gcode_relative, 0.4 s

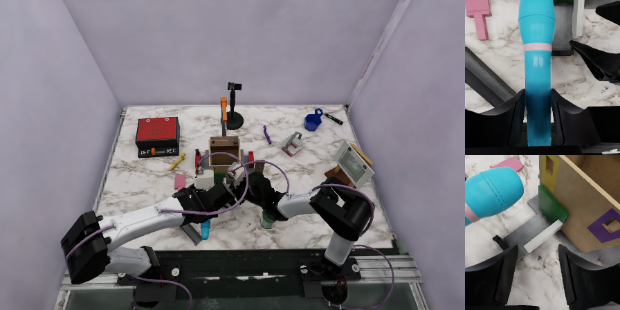R 287 36 57, 56 73 -41, 80 -60 2, 57. L 193 117 104, 60 1 -80, 3 -100 1, 34. Camera -158 45 954, 56 -2 -83, -2 -100 2

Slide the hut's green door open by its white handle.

T1 G91 G1 X-0.2 Y3.5 Z0.2 A0.0 B-0.4 C0.3 S57.7
T2 G91 G1 X-0.4 Y-0.2 Z-0.1 A0.0 B0.0 C0.0 S0.0
